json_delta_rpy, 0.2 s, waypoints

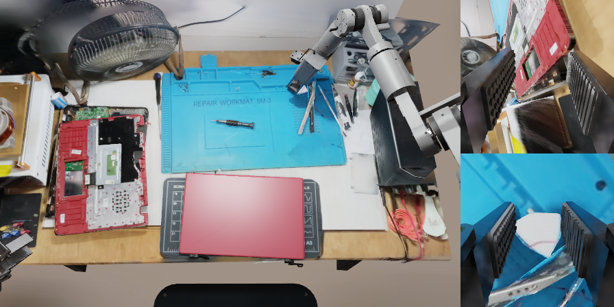R 665 -162 21, 13 17 -98, 78 -63 0, 34. L 223 462 91, 67 -57 -48, -37 30 -88, 38. Camera 15 18 1130, 38 0 -93, 0 -100 0

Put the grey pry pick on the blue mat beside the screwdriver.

{"right": {"position": {"x": 1.8, "y": -1.6, "z": 0.4}, "rotation": {"roll": 0.1, "pitch": -0.3, "yaw": -0.2}, "grip": 0.29}, "left": {"position": {"x": -1.2, "y": 3.1, "z": -2.3}, "rotation": {"roll": -0.1, "pitch": 0.2, "yaw": 0.5}, "grip": 0.49}}
